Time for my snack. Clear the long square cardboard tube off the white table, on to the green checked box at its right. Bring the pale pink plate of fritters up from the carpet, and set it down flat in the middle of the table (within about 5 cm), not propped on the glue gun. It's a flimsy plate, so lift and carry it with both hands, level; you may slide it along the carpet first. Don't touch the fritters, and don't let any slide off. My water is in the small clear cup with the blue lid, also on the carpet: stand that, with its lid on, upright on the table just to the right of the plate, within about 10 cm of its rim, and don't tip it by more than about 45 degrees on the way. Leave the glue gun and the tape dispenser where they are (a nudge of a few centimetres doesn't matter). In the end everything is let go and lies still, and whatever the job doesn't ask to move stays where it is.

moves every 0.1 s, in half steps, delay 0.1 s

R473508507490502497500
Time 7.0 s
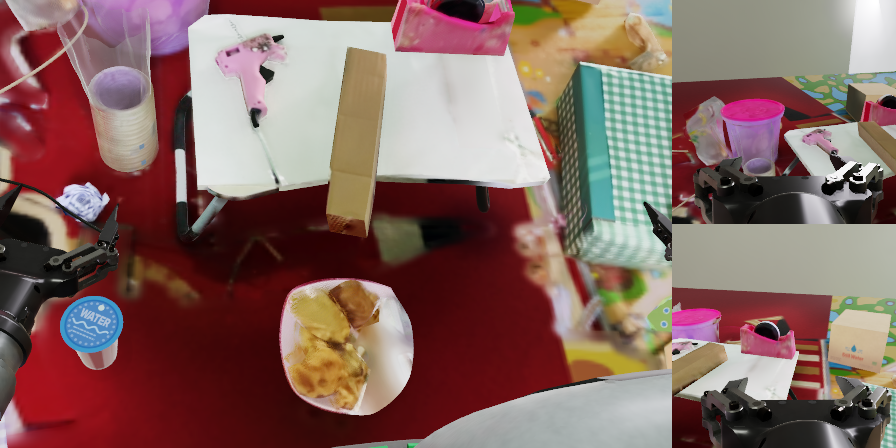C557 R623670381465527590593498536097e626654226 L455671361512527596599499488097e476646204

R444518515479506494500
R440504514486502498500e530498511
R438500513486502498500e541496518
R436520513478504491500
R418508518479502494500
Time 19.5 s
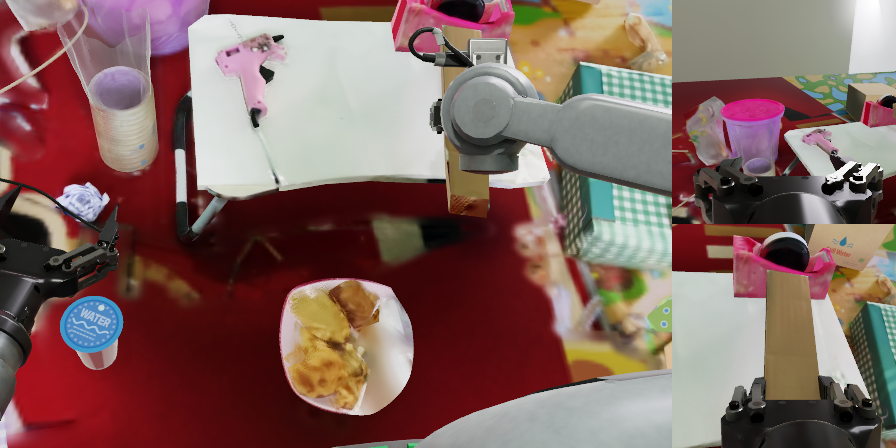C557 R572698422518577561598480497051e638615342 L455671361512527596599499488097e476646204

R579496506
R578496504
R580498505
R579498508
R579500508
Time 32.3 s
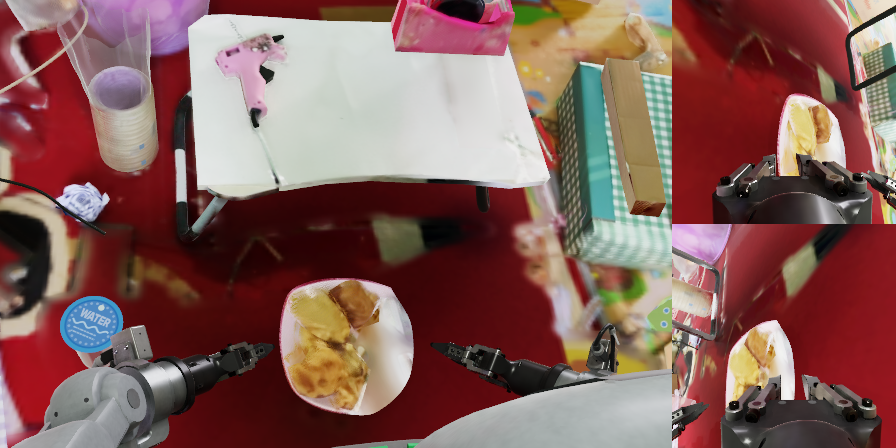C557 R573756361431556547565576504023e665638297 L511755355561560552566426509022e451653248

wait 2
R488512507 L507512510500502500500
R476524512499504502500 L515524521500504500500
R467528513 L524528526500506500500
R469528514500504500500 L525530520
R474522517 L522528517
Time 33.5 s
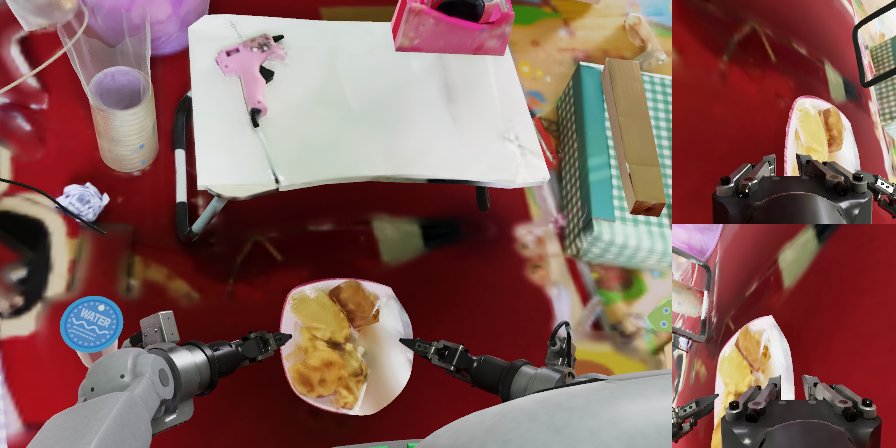C557 R563765365432556548565576503023e654647300 L519765363562561550567426507022e458658259

R502500507500502500483 L501502498500502500483
R501498504499502502483 L498502499500500500483
R501498504499502502489 L501500498500500500490
R505502504500502500495
R505502504
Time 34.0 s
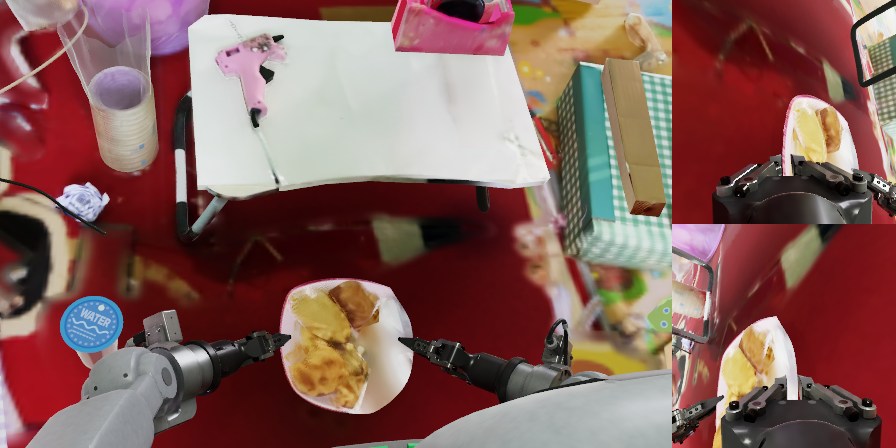C557 R562765366432555548564577503011e654647300 L519765363562560550567426506009e458658260

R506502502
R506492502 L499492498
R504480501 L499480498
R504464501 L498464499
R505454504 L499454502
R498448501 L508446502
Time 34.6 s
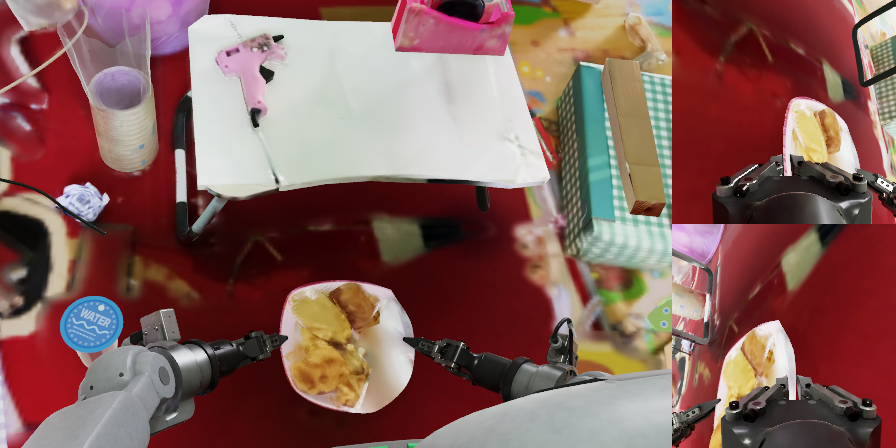C557 R564762366433556549565576501007e657645299 L517762362561562550568427508006e456657258

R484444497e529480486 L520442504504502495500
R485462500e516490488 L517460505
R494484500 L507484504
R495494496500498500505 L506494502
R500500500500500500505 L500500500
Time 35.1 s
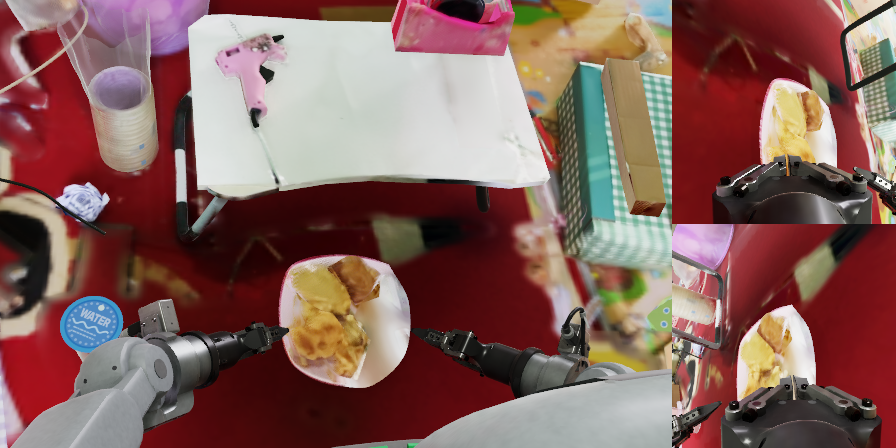C557 R563754366433556549565576502002e661641298 L518755362562561550567426507002e453655254

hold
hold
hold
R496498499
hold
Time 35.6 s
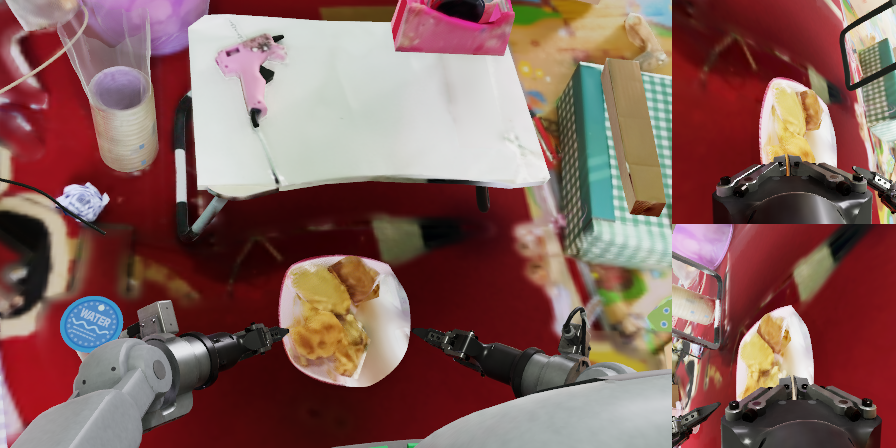C557 R564755366433556549565576502003e662641298 L518755362562560550567426507002e453655255

hold
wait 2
R514506510500500500520 L484504512499502502520
R527510520500500500520 L469506526499504502520
R528520531500500500514 L460512536499504502514
R517524534 L461520534499504502500
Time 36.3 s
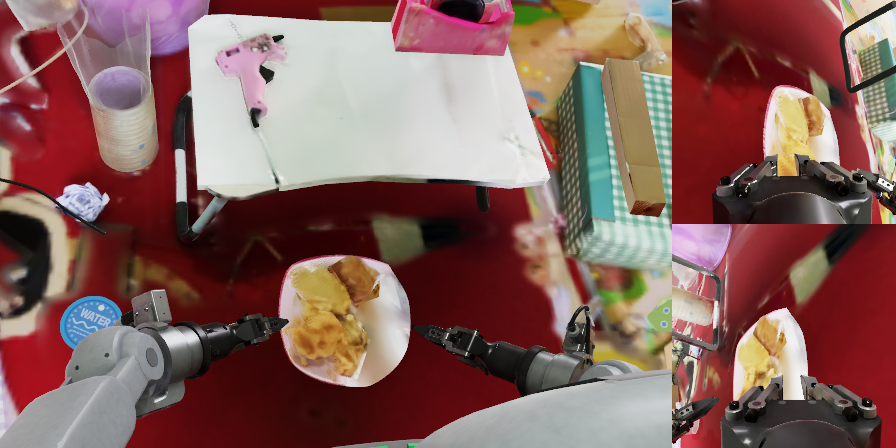C557 R566756368432555548564577502020e661642298 L515755366563560549567426505019e452655258

R496526528 L486528527
R483524522 L510530522e516504544
R482514513 L518522509e509502532
R486512513 L512518508
R488512511 L514516510
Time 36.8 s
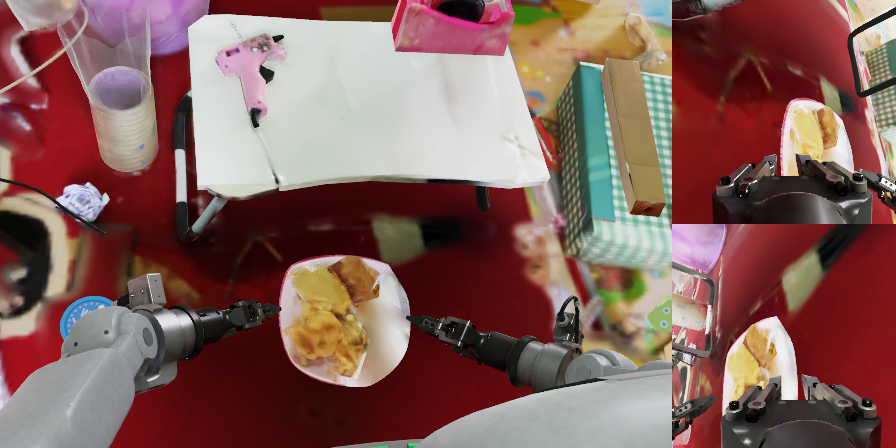C557 R565761373432555549564577502022e655646301 L513760372563561548568427504021e454655268

R488510511 L520514510
R491506508 L513510506
R493506508 L509510505
R491506508 L511508505
R491506508 L514508508
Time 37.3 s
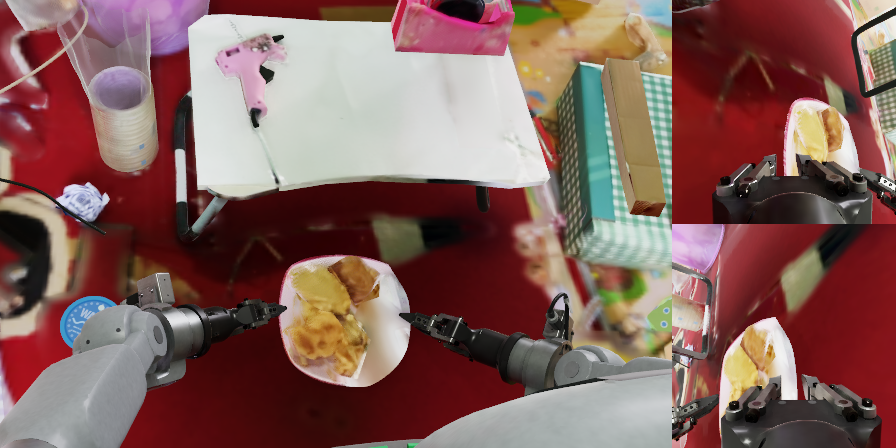C557 R563763375432555549564577501022e652647302 L516763374563561548568427504021e457656271

R491506508 L512510508
R494506507 L509508505
R494502505 L506504502e499496512
R499500502 L504502499e495496509
R501500502500500500484 L498502499500502500484
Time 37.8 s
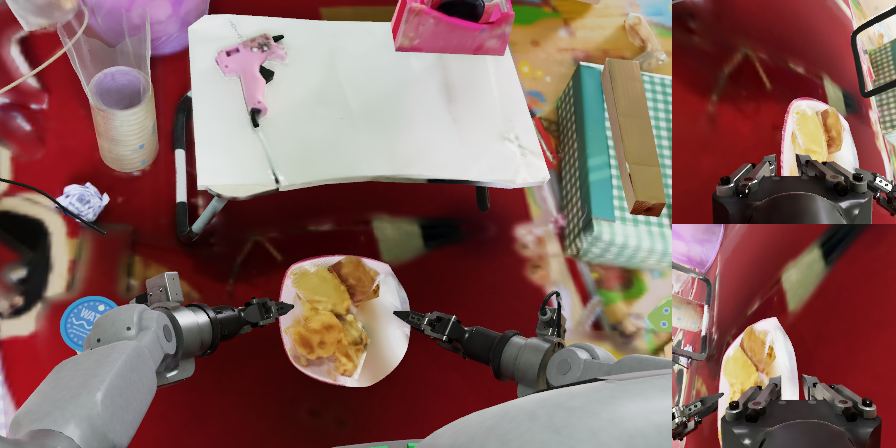C557 R561764376432555549564577501022e650649302 L518765375564561548567426504021e459657274

R502500501500500500484 L496502499500500500484
R502500501501500498490 L498500501500500500490
hold
hold
hold
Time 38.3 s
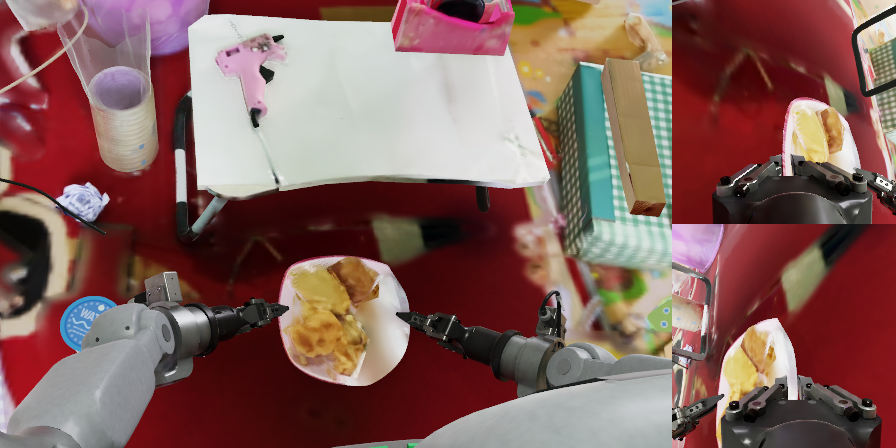C557 R561764376433555549564577501011e650648302 L518765375564561547568426504009e459656274

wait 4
R501490498 L501488496
R499478496 L502478494
R500466492 L503464490
R503458490 L505456489
R503456488 L505454489
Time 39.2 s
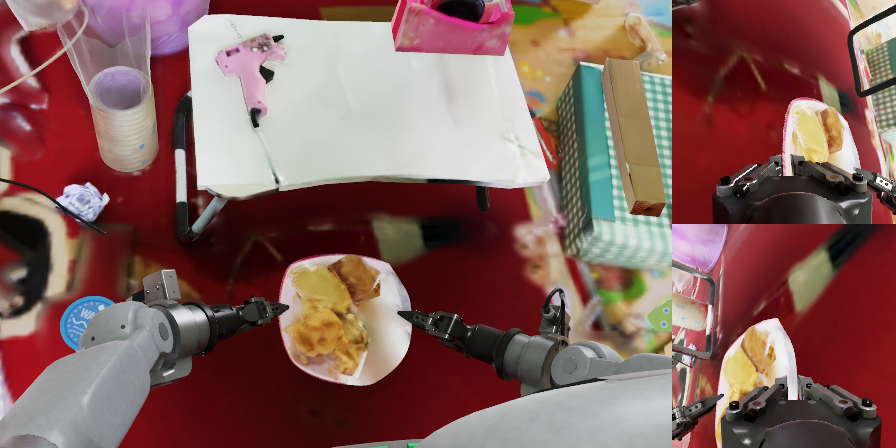C557 R561760375433556549565576502011e654646302 L518760373564561547567426504009e455655271

R505456491 L507454492
R504474495 L506472495
R502490499 L504488499
hold
hold
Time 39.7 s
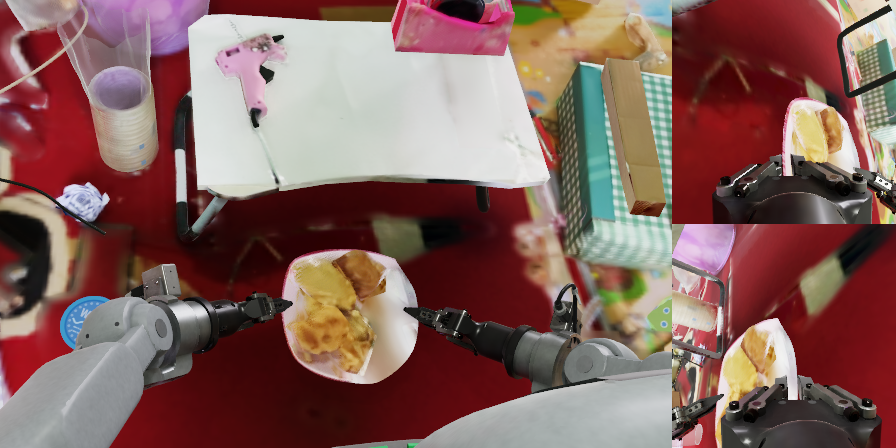C557 R561753373433556549564576502011e660641301 L518754372564561547567426504009e451653266

hold
R500480494 L502478494
R501460488501500502490 L503460488502500501491
R503432482504500501490 L507432483504500501491
R506418479504500501490 L509416478506500500492
R506402479506498502490 L508400481506500500492
R508396481506498502490 L509396482506500500492e449456468
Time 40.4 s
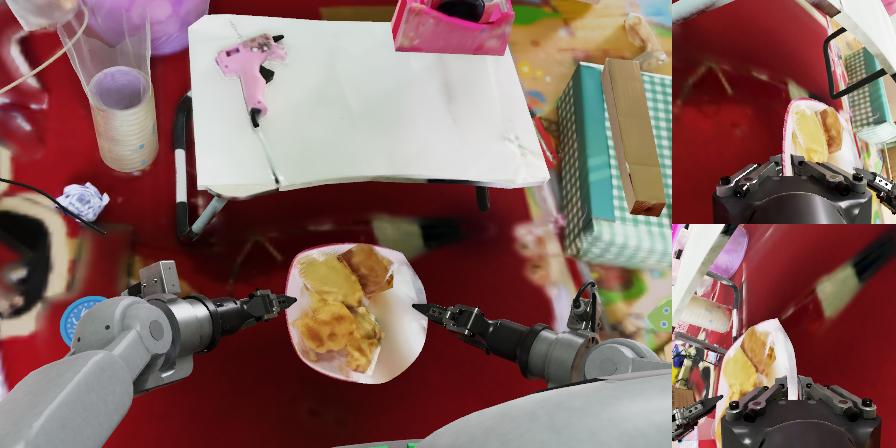C557 R562740369432554550564577503011e668634298 L519740368563560549568426503009e444649258

R505392489e549448468 L509392490e448452479
R504392493e544448469 L508392494
R505390506 L508392502
R503390511502496501490 L508392509502498501492
R501402538 L505402533
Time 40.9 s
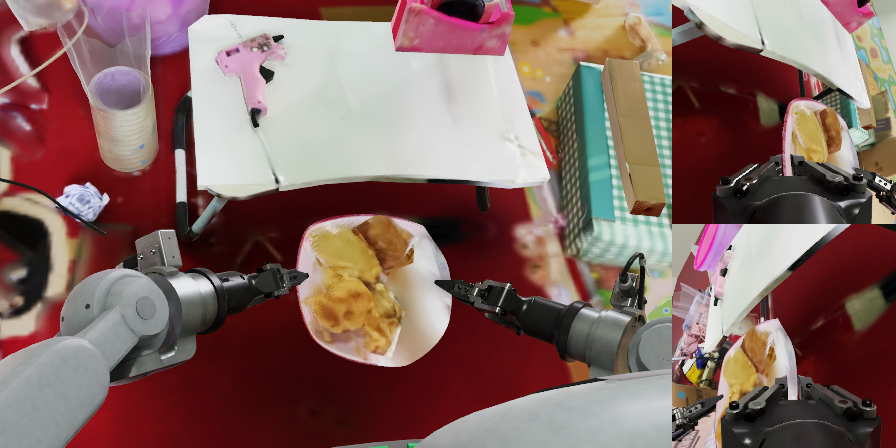C557 R563714368432553550564577505011e678622293 L520714366563559550568426502009e434639253

R500412558 L503412553e482482539
R498440572502498501490 L501440569502498501492e490490555
R497466574 L500468571
R495486567500498500490e483526516 L500488563
R494492569e478532519 L497494566
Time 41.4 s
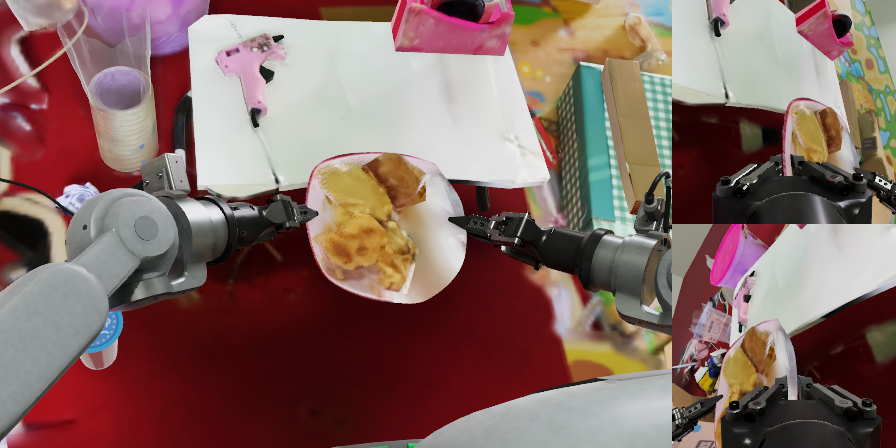C557 R563699382431553549564577506011e679617297 L520699380562559552568427503009e432637262

R493496573502498501490 L498498570500498500492e507496562
R494500571 L499502568e504490566
R491500572 L497502568
R493502573499498502490 L498504570501498498492
R494500571 L499502568
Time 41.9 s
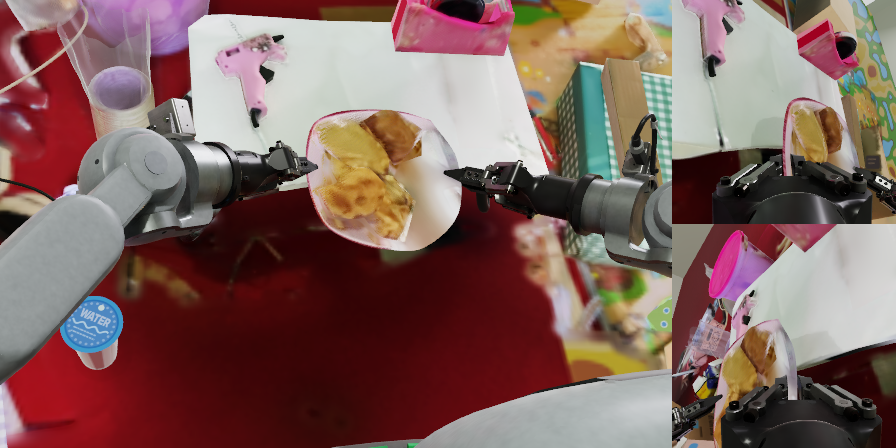C557 R563698400430553548564577508011e673623304 L519698397561559553568427504009e435637276

R492500571e463528533 L497504568e513486564
R491500574500498500490e458528536 L496504572e511476570
R491498574 L496502570499498502492
R491502572 L498504570
R491504572 L498506570
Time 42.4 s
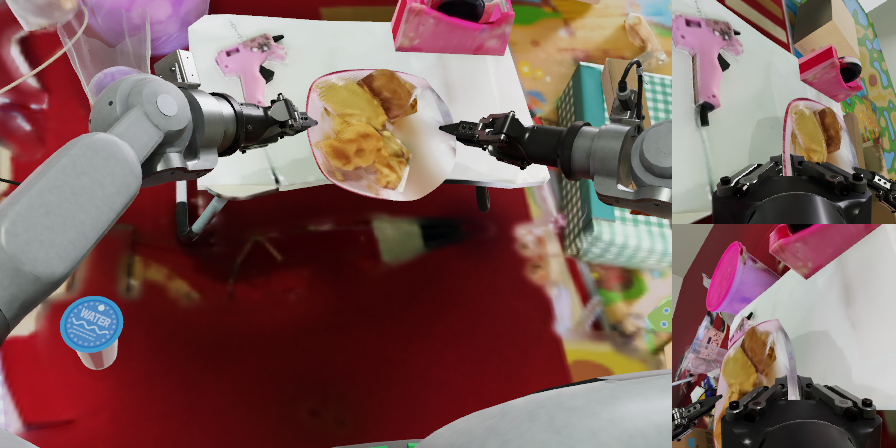C557 R562699418430553547564577508011e664628313 L519699414560559554568427504008e440636291

R491504568500498500490 L497506568e521476562
R490514564 L497518562500498500492e521474562
R490524557 L496526555
R491524539499498502490e464494539 L500526537
R492526527e472490533 L498528527
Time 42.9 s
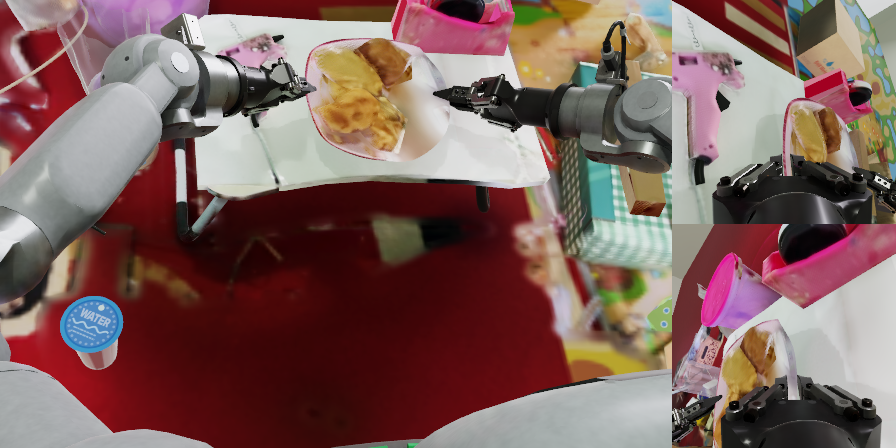C557 R561701434429553547564577509011e654630323 L518701429560559555568427505008e447633304

R494528519 L500530521e516486532
R494530513 L500532515e514482531
R493520510 L499522512
R494516507 L502518509
R494516505 L503518505
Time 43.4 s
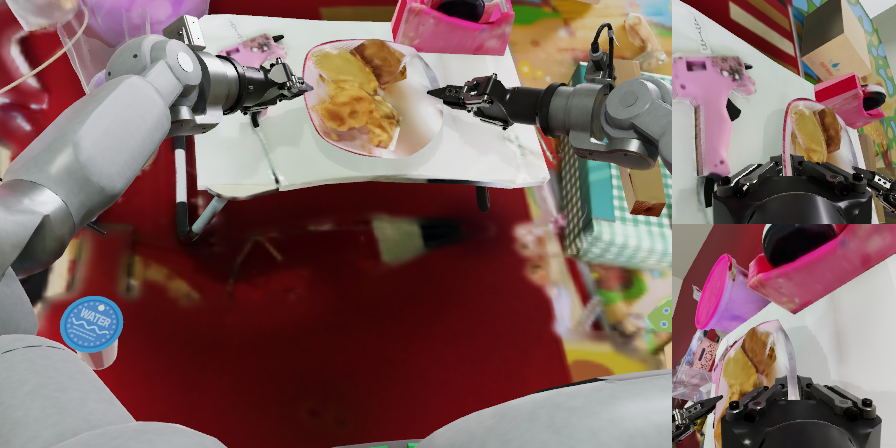C557 R561707438429553547563577509011e648629328 L517707434560559554568427505008e451630310

R495516503e489490516 L501516504
R495514503e491486518 L501516504e506486516
R495514503 L503516505e505484518
R495516503 L501516504
R494510500 L501510502
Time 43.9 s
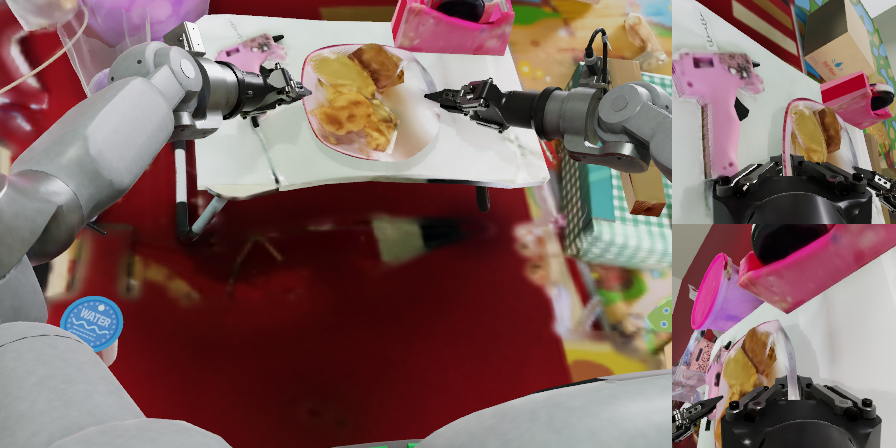C557 R561711439429553546563577509010e645628331 L517711435560559554568427505008e452629313

R496504499 L504504501
R496500499 L504500501
R496500499
R496500499
R496500499
R496500499
R496500499
R496500499
R496500499
R497500497
R497500497
R497500497
R497500497500500500514 L502500499498500499514
R497500497500500500509 L502500499498500499509
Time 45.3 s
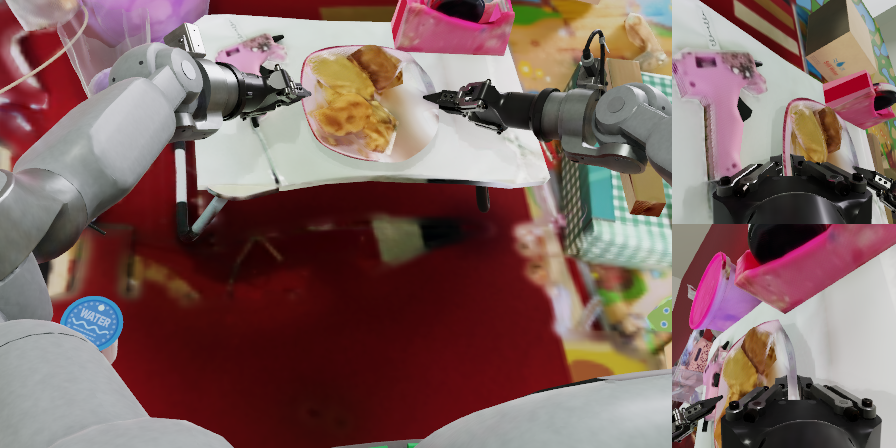C557 R560711440429553547563577509011e644628331 L517712435559559554568427505009e453629314

R499500498500500500507 L502500501501498498507
R506502502 L493500502
R506502502 L494502500
R506502502 L492500500
R519490493 L478488489
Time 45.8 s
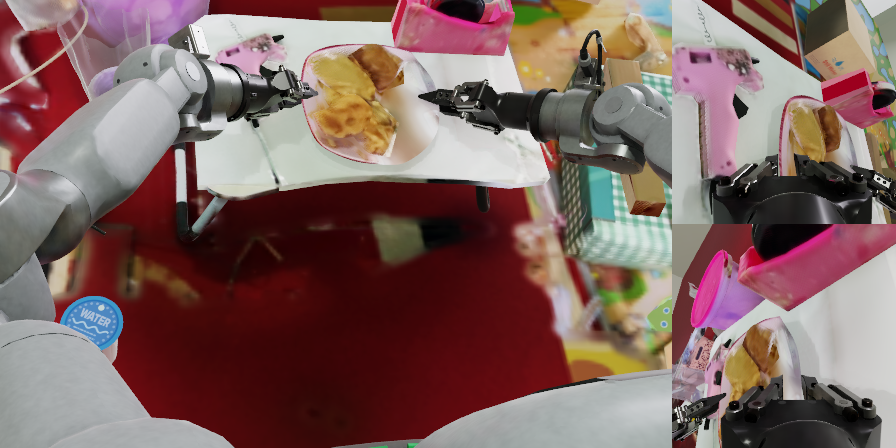C557 R559711439429553546563577510019e645628331 L518711435560559554568426505017e452629313

R532478484 L467476476
R546470478 L461470462501500502500
R549468475 L469468449503500505500
R551470469 L474474438505500510500e431472444
R551472467 L480480432509500513500e436472442
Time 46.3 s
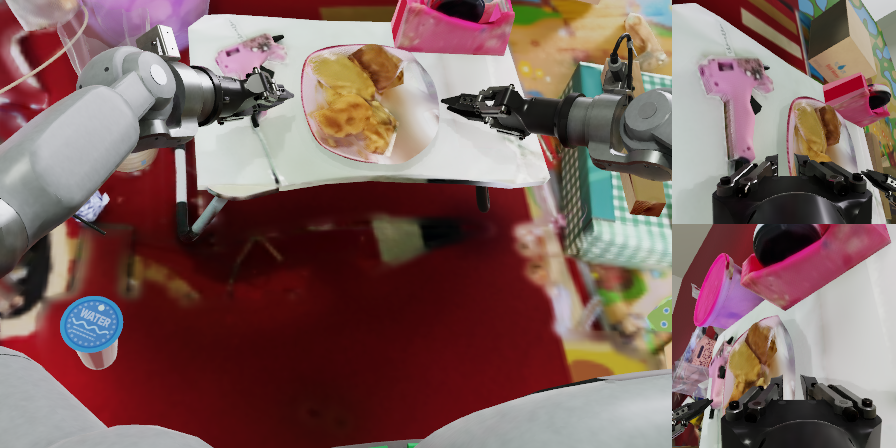C557 R568706434429553546563577509019e655625326 L509706427557560556570429506017e441626304

R551474467e553464474 L486488427509500513500
R535482481e532468489 L498494451504502507500
R536486477 L493492452506502508500
R541482466 L481488444509498513500
R557476462 L471494427508498515500
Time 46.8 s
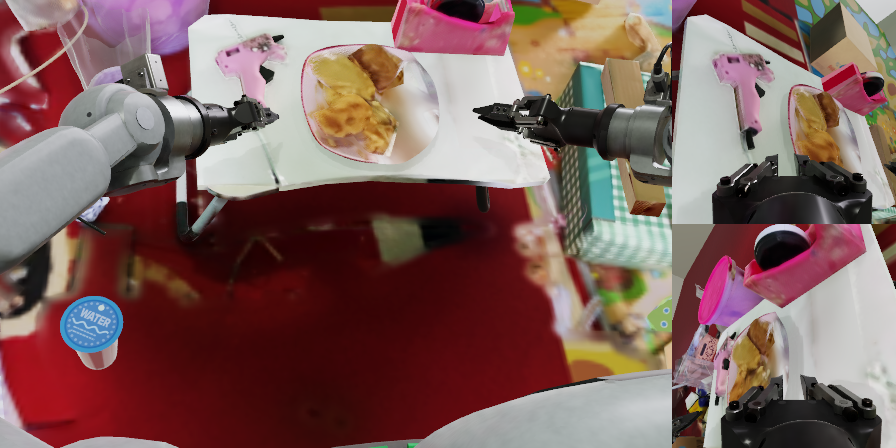C557 R577701426429553546563577510019e665618320 L503702414550561561577436502017e430621292

R541484474 L494492450504500507500
R538482476 L489496451504500507500
R542476469 L477494443509498511500
R556474464 L467502428508498515500
R538482478 L488502449504500509500
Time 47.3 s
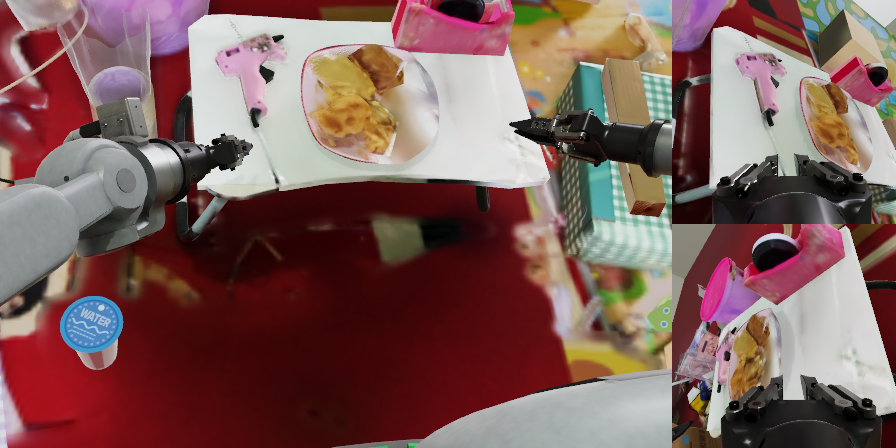C557 R588697418429553546563577510019e674612312 L496701400542562566583444499017e422615280

R536482477 L487504452505498510540
R541476468e527464472 L472506446509498513540
R556474464e531456465 L465516427506498514540e481480444
R541484474 L480508455505498510540e490492462
R533488478 L483510458506498508538
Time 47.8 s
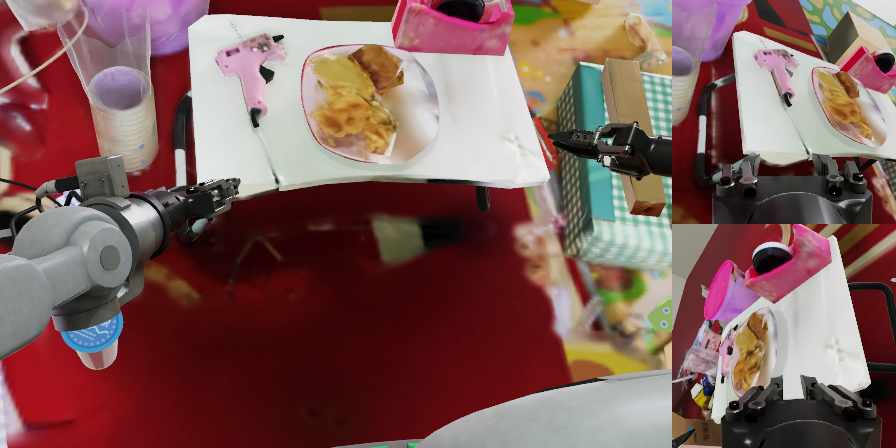C557 R599692411429553547563577509019e681605305 L490702386534562571589454498065e417610269

R532482476 L470512452509498511524
R542484471 L459526434506496514510
R530490477 L476518453504498509500
R519494485 L479518458505498510500
R512494487 L467522455509498513500
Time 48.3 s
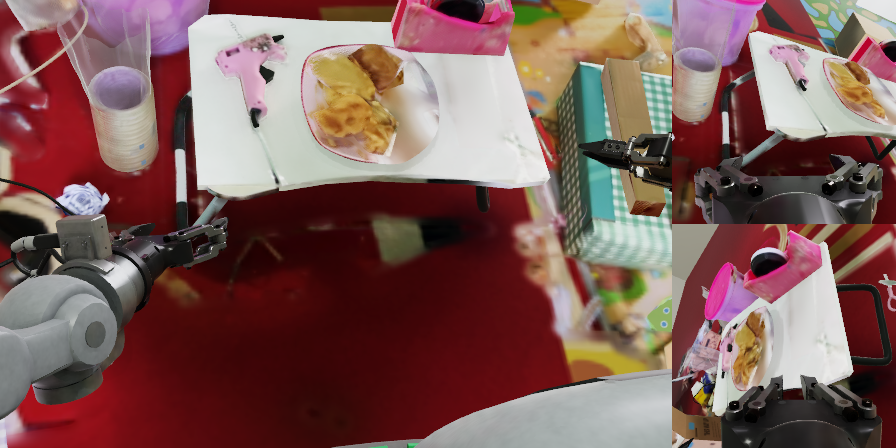C557 R606688406429553547563577509019e685600299 L483705375527560575593462497096e415606262

R516496488 L460536436506498514500
R511498491 L472524459504498509500
R506500495 L474524459504498509500
L465524454509496513500
L458538438506496514500
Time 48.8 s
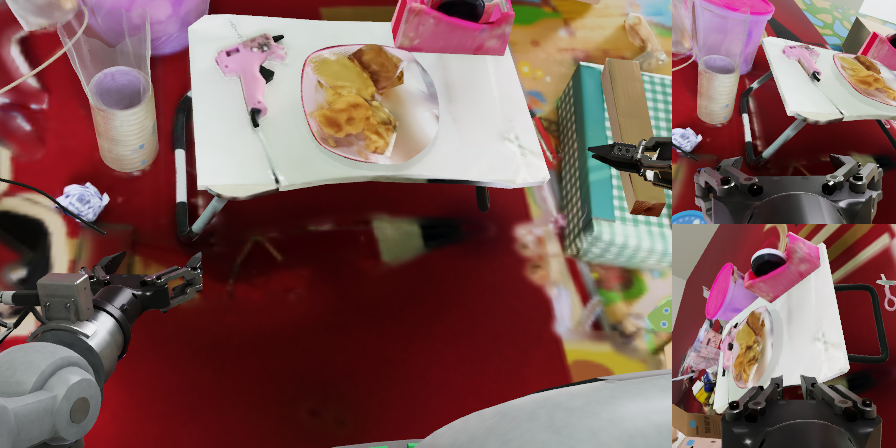C557 R608687405429553547563577509019e686598297 L475710365520556580596472496096e414604259

L471528458504498509500
Re500490508 L466526461503498511500
Re500490508 L459526455509496513500
L453538438506496514500e505512476
L469530458503498511500e504512478
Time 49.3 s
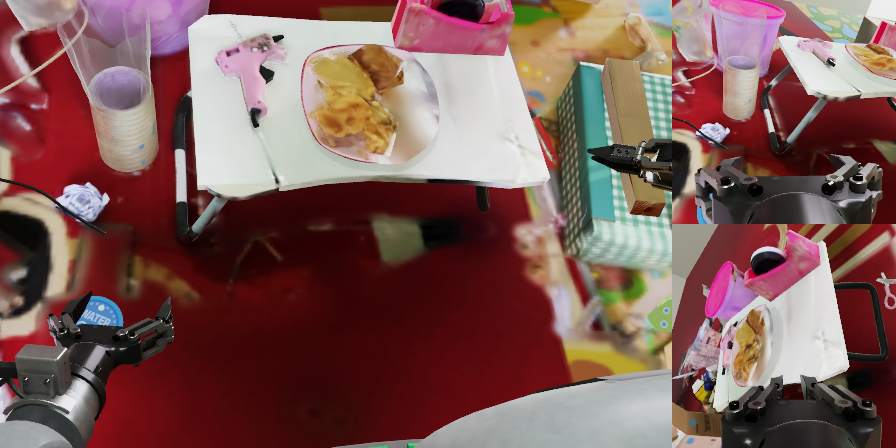C557 R608688404429553546563577509019e686597298 L467717353512553584598483496096e414605256

R501494504 L470526466505496510500
R499498502 L463526462509496513500
R500500500 L459542442508496515500
L470530460505498510500
L475544472502498509500
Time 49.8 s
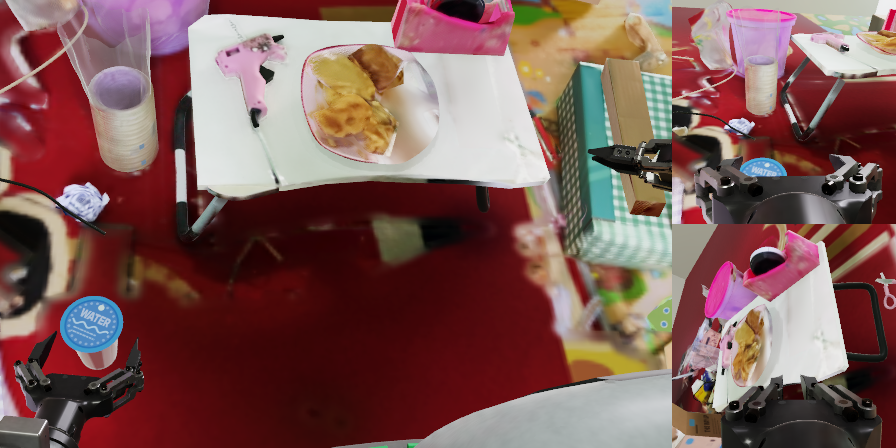C557 R608688404429553546563577509019e686597298 L459724342505548587600493498096e416609252

L470548481505496510500e519548476
L474558474505498510500e526554468
L473546480504498507500
L478536496503498505500
Re498492508 L488530505
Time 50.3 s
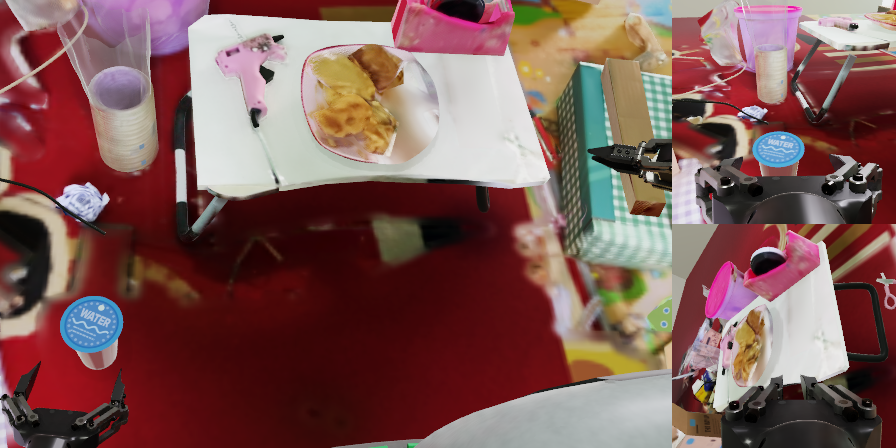C557 R608687404429553546563577509019e686597298 L453735337501545589600500499096e420619248

Re500490508 L496526507e518528480
R501504496 L493520508e516524475
L493518502
L495516503
L498516501
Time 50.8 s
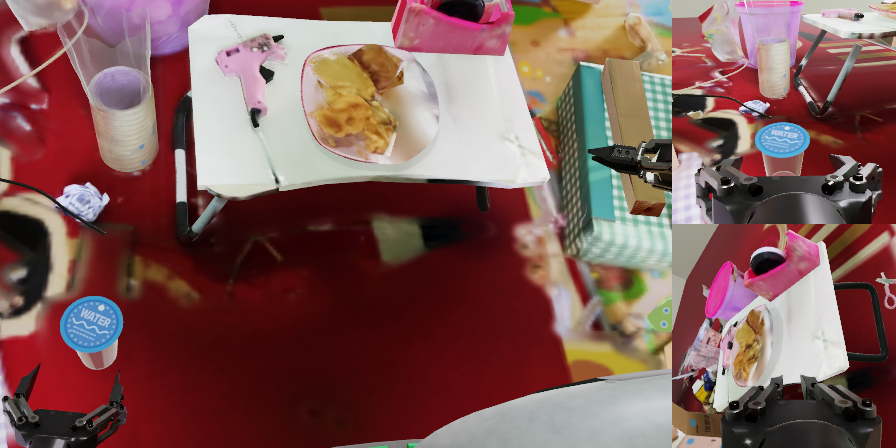C557 R608687404429553546563577509019e686596299 L452740339500545589600501499096e423624245

L497516503e514518479
L496514505e516520473
L496510501
L496504501
hold
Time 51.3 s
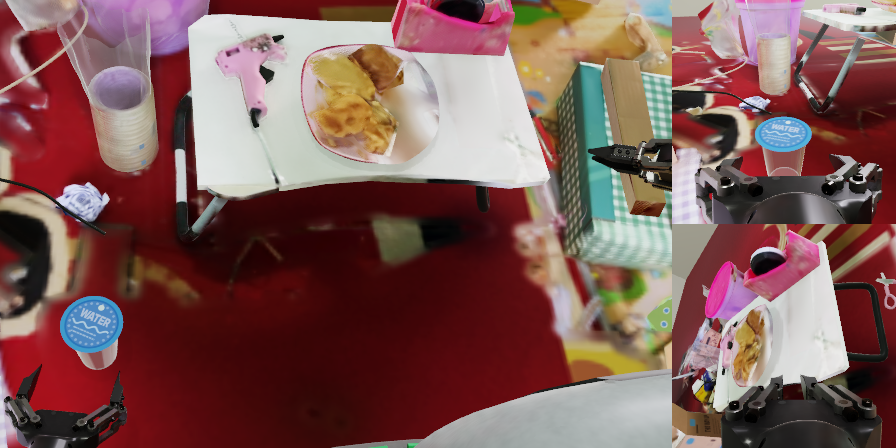C557 R608687404429553546563577509019e686595299 L452743340500545589600501499096e426628242

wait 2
L500524515
L499548531
L497554547
L489550551e547558503
L490540555e548552501
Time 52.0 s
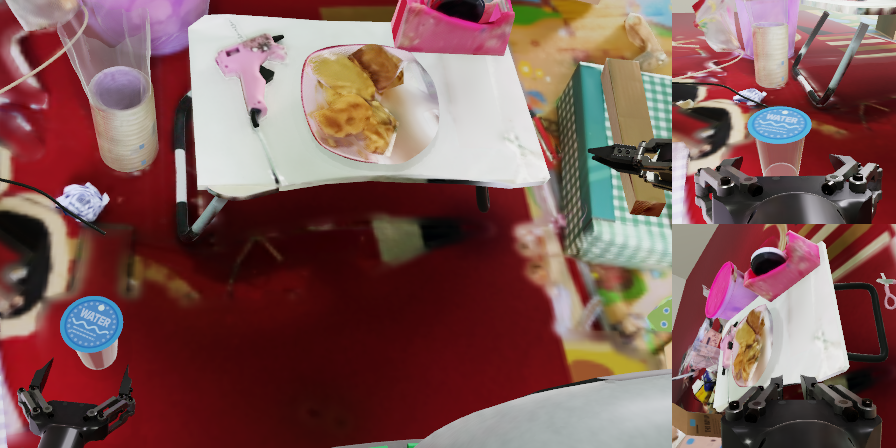C557 R608687404429553546563577509019e686595299 L453752346501545589600500498096e432636245

L486534554
L490526549
L491520545
L493514523499498502460
L493504508500498500460e510508495
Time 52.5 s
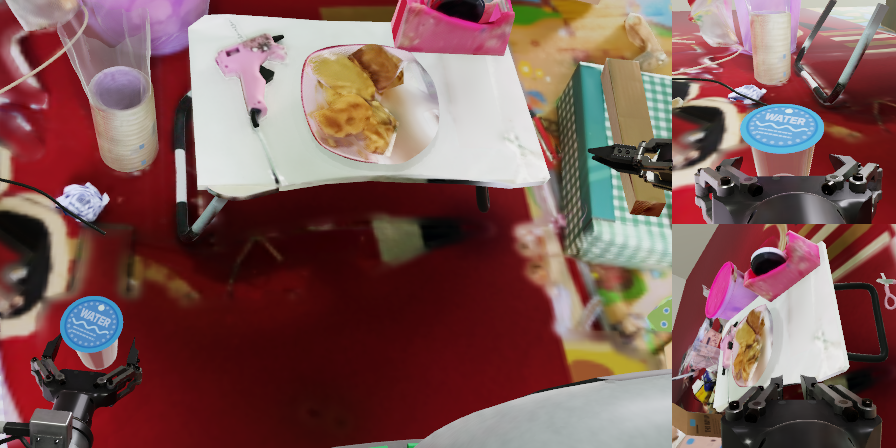C557 R608687404429553546563577509019e686595299 L453759358501545589600500499091e440645248

L496500501500500500466e507504490
L496500499500500500485
L499502498500500500490
L499502498500500500490
L498502499500500500490
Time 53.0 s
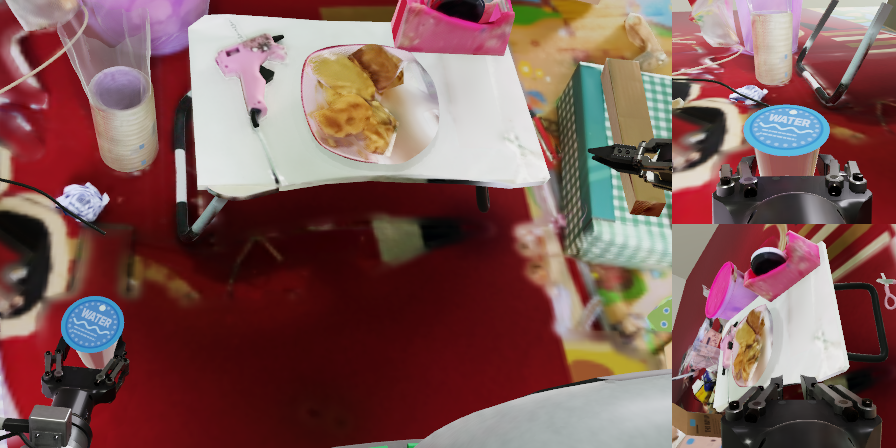C557 R608687404429553546563577509019e686595299 L452759359500545589600501499062e441646247

L502480501
L506460500
L512434503
L519422508
L517446507e483476474
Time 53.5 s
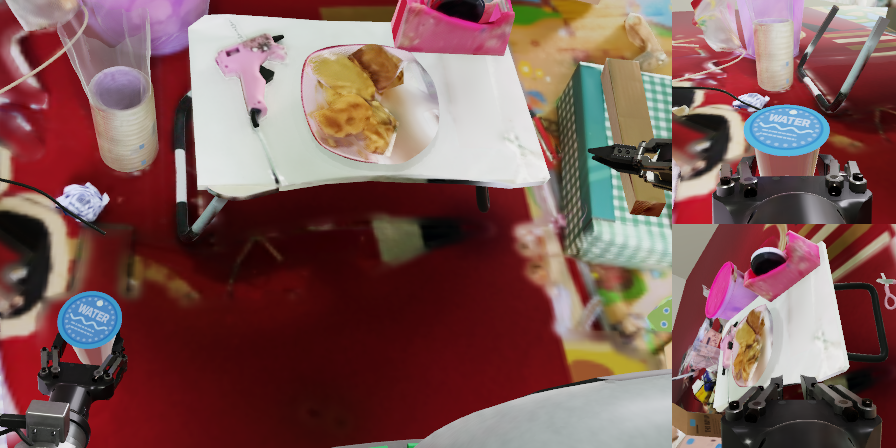C557 R608687404429553546563577509019e686595299 L452752358499546589600501500062e437641245

L515476506e501496482
L508494502
L505494504
L503494505
L503496503
L503496503
L501498502
L502498501
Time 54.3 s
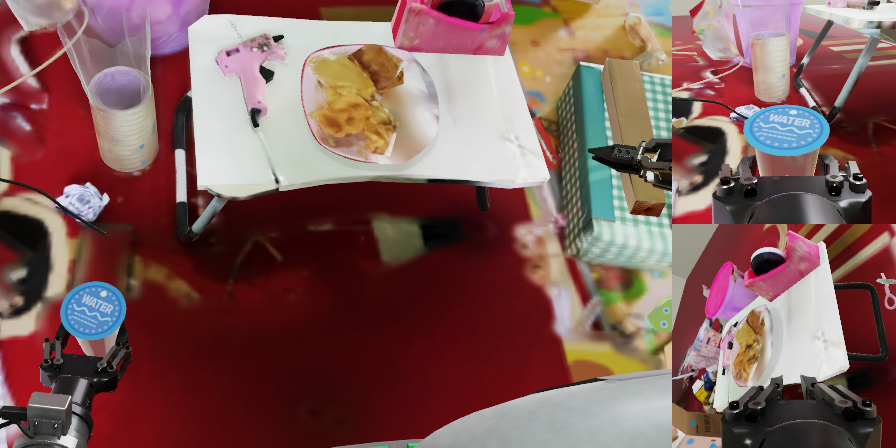C557 R608687404429553546563577509019e686595299 L454747359500545589600501499062e434638242

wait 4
L510480501500502500490
L520458504500504500490
L536428506500508500490
L546410507500512500490
L558394509501514498490
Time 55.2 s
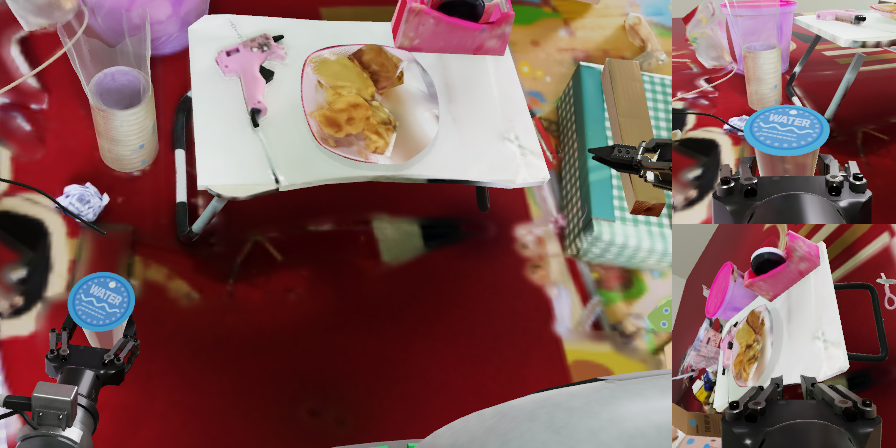C557 R608687404429553546563577509019e686595299 L458738359503546589600501496062e430632241

L560390509501514498490e464438487
L566388511501516498490e468442489
L566388511502516499490
L572394519502516499490
L579404521501516498490
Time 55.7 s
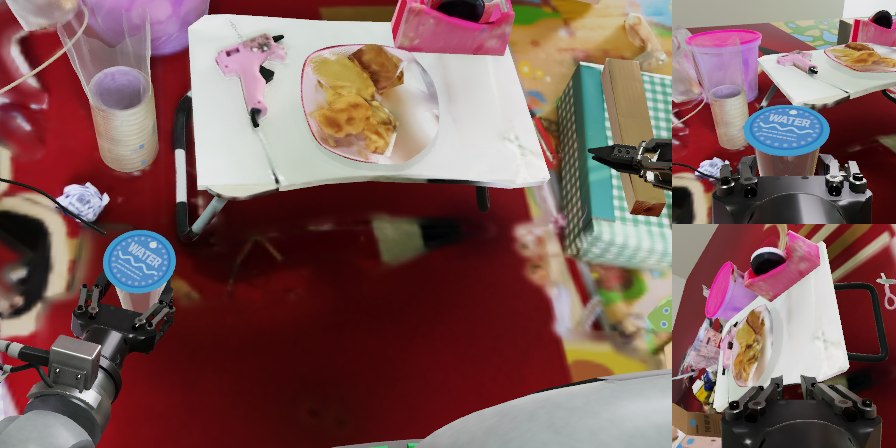C557 R608687404429553546563577509019e686595299 L473712361515546588599501483062e421618240

L588414534501516498490
L593424544502516501490
L585446544502514499490
L574466538502512499490
L563480533501510498490e524550511
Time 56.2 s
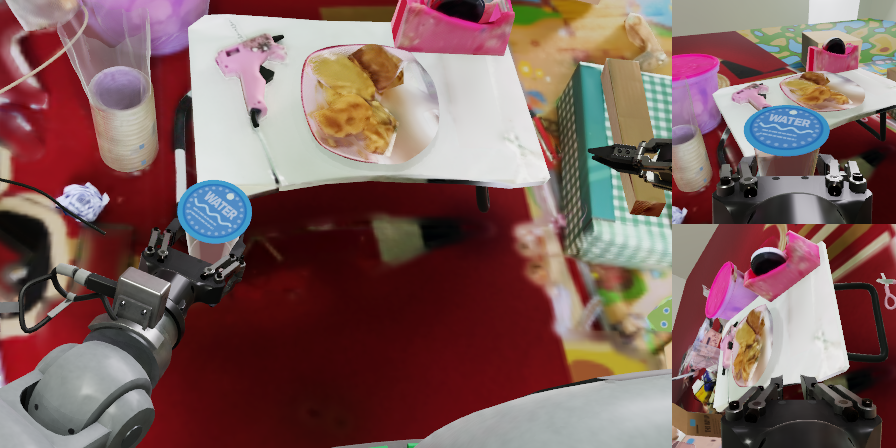C557 R608687404429553546563577509019e686595299 L493695370526546585595501470062e421619244

L545484524501506498490e519536506
L544488529501506498490
L554494537500508500490
L563496541500508500490
L540500528500506500490
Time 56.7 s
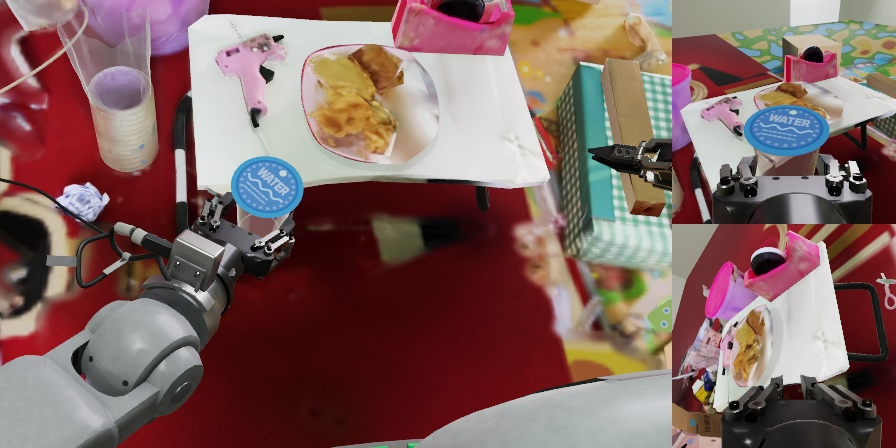C557 R608687404429553546563577509019e686595299 L507692378532545583593501463062e427630249

L542502529500506500490
L548506535499508502490
L564500539500510500490
L540504528e531534524
L542504529500506500490e534536525
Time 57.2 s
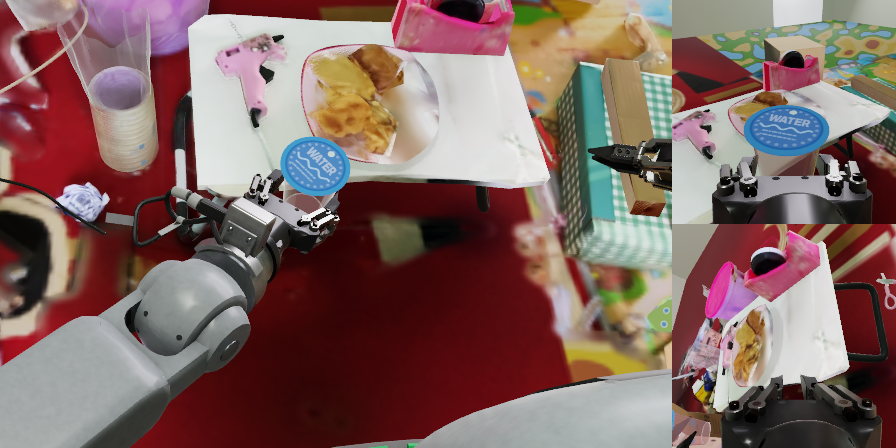C557 R608687404429553546563577509019e686595299 L520691386538545581590501457062e434639257

L550506535498506499490
L558502544500508500490
L542502529
L538506528498506499490
L551506534498508499490
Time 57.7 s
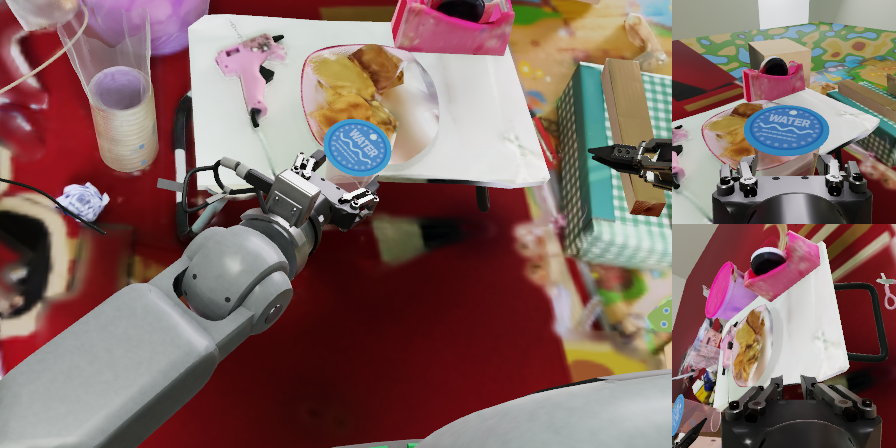C557 R608687404429553546563577509019e686595299 L532691394542545578588501452062e442647266

L562502543500508500490
L542506529
L540506528499506502490
L548508535499508502490
L563502541500508500490
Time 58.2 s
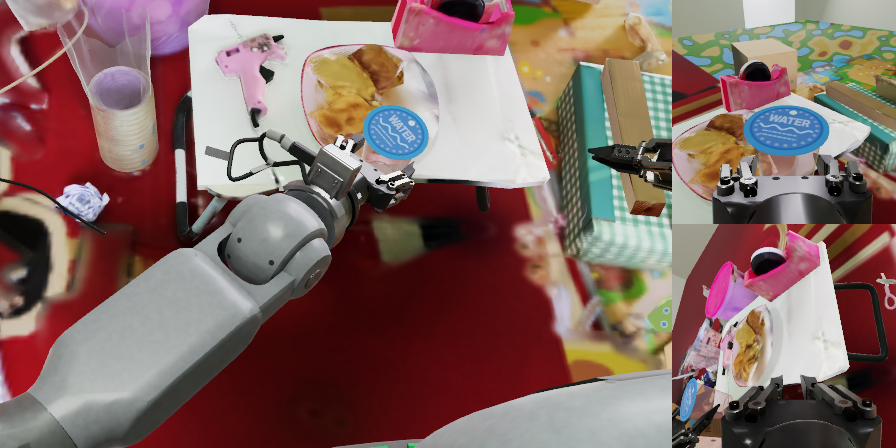C557 R608687404429553546563577509019e686595299 L545692402547545576585501447062e450651276

L540506528
L540506528498506499490
L550508535498508501490
L563502541499508502490
L542504529
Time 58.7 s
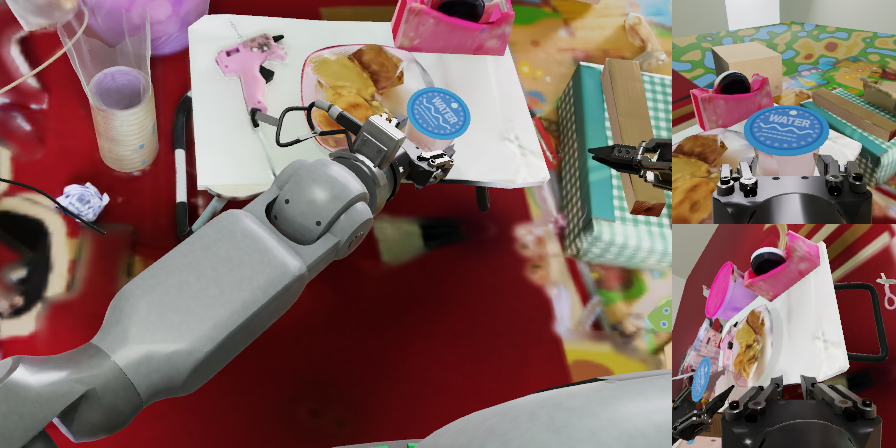C557 R608687404429553546563577509019e686595299 L559691411552545573581500442062e459652288

L537510530500506500490
L546514536499508502490e530488553
L559510542499510502490e540484562
L540508528498506499490
L530522532498504501490
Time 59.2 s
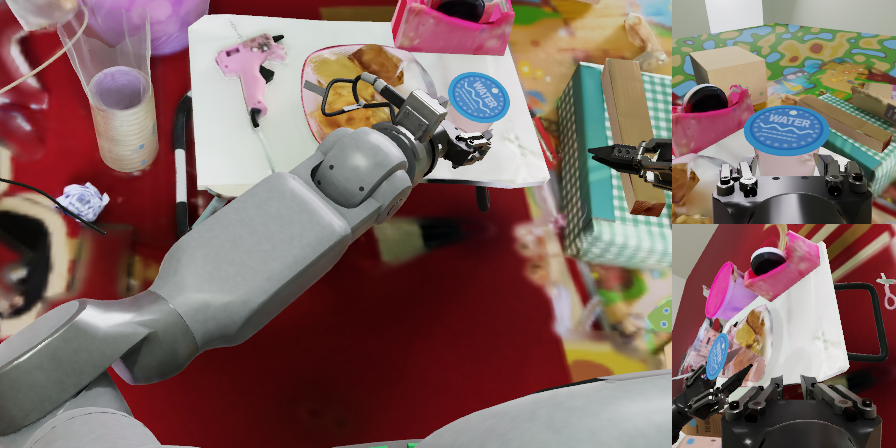C557 R608687404429553546563577509019e686595299 L572692419557545569577501436062e468651300

L534536539498504501490
L532526534500504500490
L517536528
L509540528e525486528
L512536524e525486528
